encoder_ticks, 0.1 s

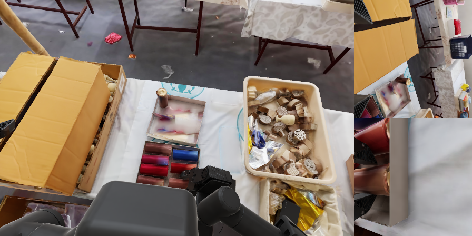R joints -12 -41 55 -140 -149 -67 -69, 233 -45 30, -2 44 -90, -100 -5 0, 50. L joints 64 49 120 -135 84 76 -42, 266 435 446, 75 -32 -58, -39 -92 1, 108. Camera 99 -52 923, 44 9 -89, 20 -98 0
1909,1587,2669,458,348,1291,1263,50,2777,2604,3418,508,3004,2908,1567,108

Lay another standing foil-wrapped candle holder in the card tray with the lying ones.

1936,1567,2688,421,396,1315,1334,49,2777,2604,3418,508,3004,2908,1567,108
